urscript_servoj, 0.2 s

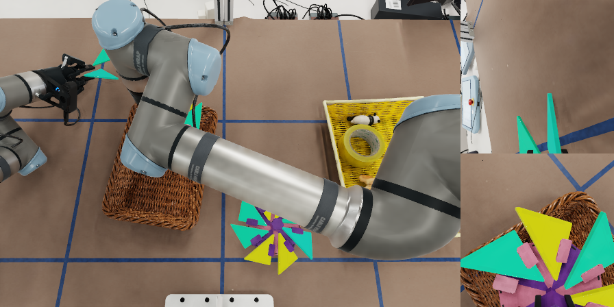R joints 32 -12 52 -91 111 106, 528 140 158, -1 -1 -100, -65 -76 1, 27. L joints -51 -126 -33 -194 -96 52, 748 403 42, 68 -41 -61, -53 31 -79, 30. Camera 189 -19 812, 35 -1 -94, -1 -100 1
servoj([0.5661, -0.2121, 0.9160, -1.5944, 1.9434, 1.8539]) # right
rq_move(177) # right
servoj([-0.8857, -2.2003, -0.5710, -3.3826, -1.6831, 0.9147]) # left
rq_move(169) # left

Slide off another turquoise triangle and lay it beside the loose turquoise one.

servoj([0.5672, -0.2175, 0.9243, -1.5882, 1.9423, 1.3325]) # right
rq_move(255) # right
servoj([-0.8891, -2.0804, -0.7760, -3.3006, -1.6885, 0.9190]) # left
rq_move(168) # left
